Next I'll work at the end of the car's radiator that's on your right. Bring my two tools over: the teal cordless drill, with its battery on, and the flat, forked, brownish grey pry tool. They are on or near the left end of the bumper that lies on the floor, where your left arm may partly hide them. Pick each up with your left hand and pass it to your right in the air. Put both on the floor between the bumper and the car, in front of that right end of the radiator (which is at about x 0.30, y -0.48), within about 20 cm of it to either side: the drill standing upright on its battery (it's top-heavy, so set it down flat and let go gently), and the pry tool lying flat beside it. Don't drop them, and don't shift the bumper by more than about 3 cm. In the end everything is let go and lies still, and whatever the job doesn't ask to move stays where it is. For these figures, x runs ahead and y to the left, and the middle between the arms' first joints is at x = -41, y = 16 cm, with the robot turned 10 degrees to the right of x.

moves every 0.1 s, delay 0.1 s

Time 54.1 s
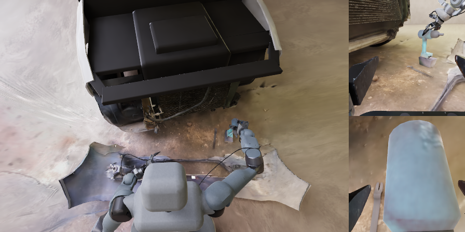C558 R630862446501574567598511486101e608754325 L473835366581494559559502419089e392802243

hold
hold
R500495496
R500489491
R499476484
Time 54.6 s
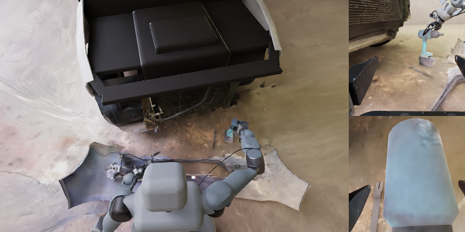C558 R630861444501574567598511486101e610752322 L473835366581494559559502419089e392802243

R496468478
R490464475
R484465474
R474467476
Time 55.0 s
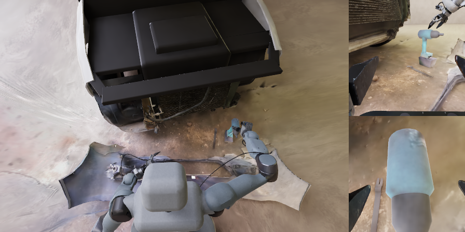C558 R632849434503574567598510485101e619742310 L473835366581494559559502419089e392802243

R469468477
R464469480
R465470481
R473477486
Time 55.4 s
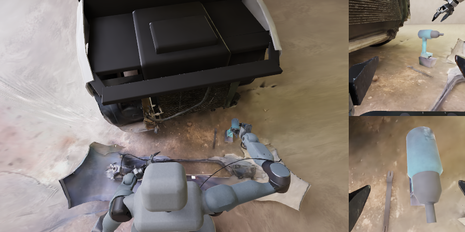C558 R622837424502574567598511485101e625735297 L473835366581494559559502419089e392802243

R480484491
R489492496
R495496499
R499498501
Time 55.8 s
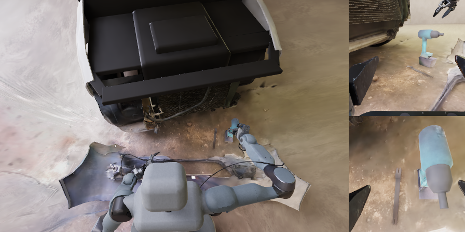C558 R616832421501574567598512486101e626733291 L473835366581494559559502419089e392802243

R500498501
R500498501
R500498501
hold
hold
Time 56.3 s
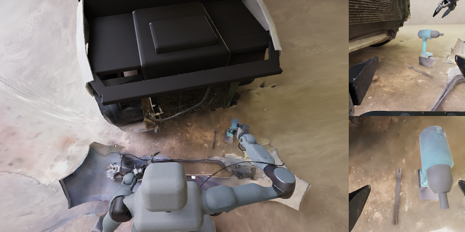C558 R616831421501574568598512486101e626733291 L473835366581494559559502419089e392802243

hold
hold
hold
hold
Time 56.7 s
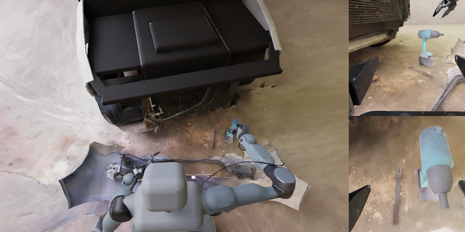C558 R616831421501574568598511486101e626733291 L473835366581494559559502419089e392802243

hold
hold
hold
hold
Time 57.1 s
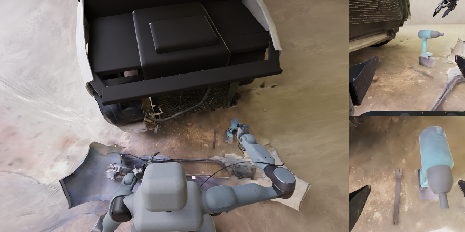C558 R616831421501574568598511486101e626733291 L473835366581494559559502419089e392802243

hold
hold
hold
hold
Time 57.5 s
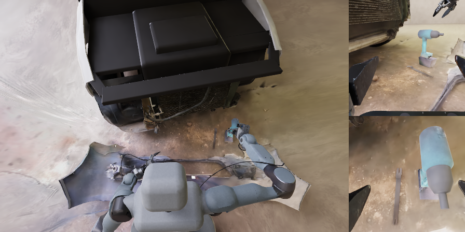C558 R616831421501574568598511486101e626733291 L473835366581494559559502419089e392802243

done
